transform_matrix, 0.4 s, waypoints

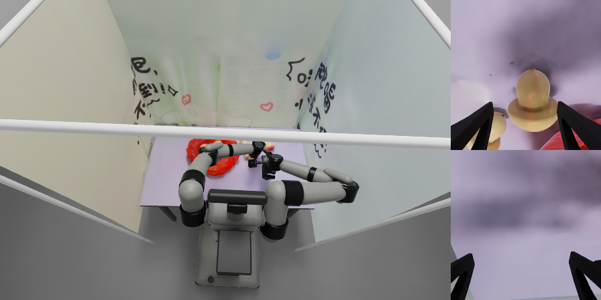R 306 -182 151, 1 -1 -100, 100 -1 1, 89. L 467 -125 72, 16 10 -98, -84 54 -8, 61. Camera -198 27 1230, 50 2 -86, 5 -100 0
right matrix: 0.012 1.000 0.007 0.306 1.000 -0.012 -0.012 -0.182 -0.012 0.007 -1.000 0.151; gripper: 0.089
left matrix: -0.523 -0.837 0.158 0.467 -0.835 0.541 0.100 -0.125 -0.169 -0.079 -0.982 0.072; gripper: 0.061

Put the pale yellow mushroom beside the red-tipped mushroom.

left matrix: -0.763 -0.645 0.046 0.475 -0.622 0.752 0.216 -0.071 -0.174 0.136 -0.975 0.133; gripper: 0.063
